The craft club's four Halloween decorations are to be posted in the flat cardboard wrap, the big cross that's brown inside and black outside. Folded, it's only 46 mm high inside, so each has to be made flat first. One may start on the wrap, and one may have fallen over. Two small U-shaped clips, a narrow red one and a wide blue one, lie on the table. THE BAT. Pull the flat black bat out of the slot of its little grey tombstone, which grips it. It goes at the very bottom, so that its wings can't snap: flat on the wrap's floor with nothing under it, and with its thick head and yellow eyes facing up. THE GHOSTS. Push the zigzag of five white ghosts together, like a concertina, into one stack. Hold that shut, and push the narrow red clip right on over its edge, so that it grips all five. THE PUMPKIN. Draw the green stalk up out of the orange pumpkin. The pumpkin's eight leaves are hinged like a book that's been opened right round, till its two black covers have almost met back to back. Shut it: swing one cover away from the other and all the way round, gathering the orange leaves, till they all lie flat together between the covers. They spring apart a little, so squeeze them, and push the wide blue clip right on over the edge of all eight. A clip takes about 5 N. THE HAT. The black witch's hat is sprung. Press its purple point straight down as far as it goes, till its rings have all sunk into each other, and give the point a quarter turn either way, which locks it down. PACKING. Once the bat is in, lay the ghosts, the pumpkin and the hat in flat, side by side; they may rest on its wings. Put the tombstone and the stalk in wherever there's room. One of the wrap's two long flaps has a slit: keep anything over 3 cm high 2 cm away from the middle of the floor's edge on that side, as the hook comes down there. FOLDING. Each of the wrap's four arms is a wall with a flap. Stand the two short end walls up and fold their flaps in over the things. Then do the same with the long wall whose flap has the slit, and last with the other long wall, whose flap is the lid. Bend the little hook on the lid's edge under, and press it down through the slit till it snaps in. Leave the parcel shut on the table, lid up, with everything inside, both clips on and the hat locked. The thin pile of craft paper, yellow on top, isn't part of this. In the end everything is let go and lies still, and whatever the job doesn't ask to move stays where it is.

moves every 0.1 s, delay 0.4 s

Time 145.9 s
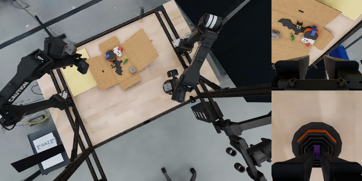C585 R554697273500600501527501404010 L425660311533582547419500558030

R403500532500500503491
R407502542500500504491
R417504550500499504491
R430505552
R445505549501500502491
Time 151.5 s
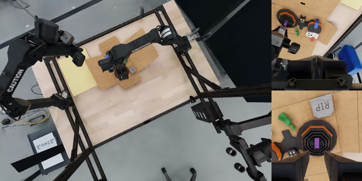C585 R474700304493600498528500404014 L428651317539584538425505566000

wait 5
R501501498502500501500
R503504490505501504500
R506508480508501508500
R510510471510502514500
R515510465511502518500
R520508463510503522500
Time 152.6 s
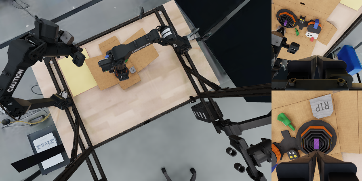C585 R474701303491600501528504404000 L428651317539584538425505566000

R524504462507503524500
R528502465504503525500
R528498470501503524500
R527496477499503521500
R522496483498502517500
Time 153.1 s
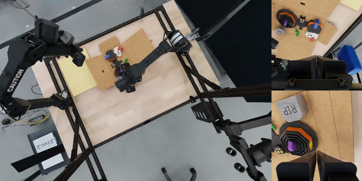C585 R483705286460590518519528406000 L428651317539584538425505566000

R514497490498501510500
R506499496499501504500
hold
hold
hold
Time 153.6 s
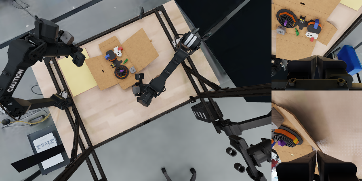C585 R495703275433572519507531405000 L428651317539584538425505566000

hold
L501501502
L506505511499502499500
L513513522498504499500
L518520531497507498500
L521527540496508497500
L522535546496509495500
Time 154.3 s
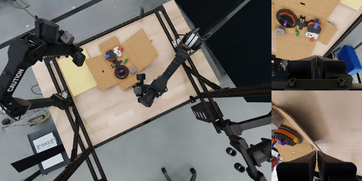C585 R495703275433572520506531405000 L428652319539584538425505566000

L521544550496509494500
L519550551497510494500
L515555550497510493500
L511558547498510492500
L506560542498509492500
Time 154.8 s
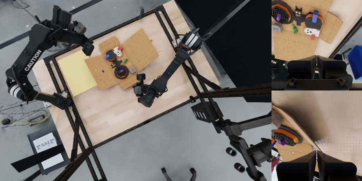C585 R495703275433572520506531405000 L438667339549583526436515575000

L503558535499508492500
L499553528499507493500
L498545522500506494500
L497534515500504495500
L498521508500502496500
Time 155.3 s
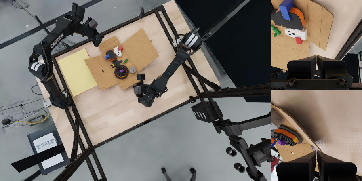C585 R495703275433572520506531405000 L443697361563577514451526583000

L500508503
hold
hold
hold
hold
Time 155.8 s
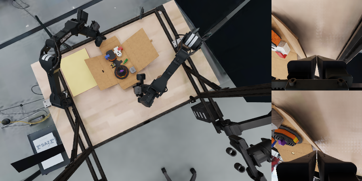C585 R495703275433572520506531405000 L442712367569571510458530586000

R499506501 L502503497
R499512501 L503505494
R498511502 L503504494
R499511502 L501502498
R499513502
R499512501
R499512501
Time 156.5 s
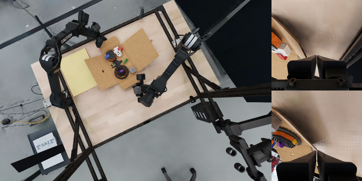C585 R495706275433572520505531405000 L443713365570571509458530586000

R499514501
R499512502
R497504506 L502499495
R494499511 L506498489
R495498509 L507498490
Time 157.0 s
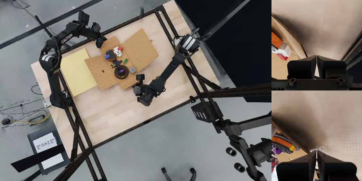C585 R494712276433571520505531405000 L443713365570571509458530586000

R495494510 L507494490
R493490513 L508490486
R493489514 L509490486
R494491512 L508493487
R494493512 L507495487
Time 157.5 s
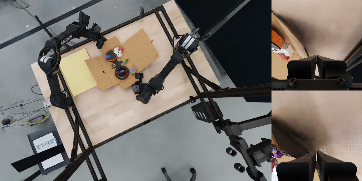C585 R492712279433572519506531405000 L444712362569571510458529586000

R496496507 L504497491
R496496507 L505497491
R495495510 L507496489
R495496509 L506497490
R495499509 L506501490
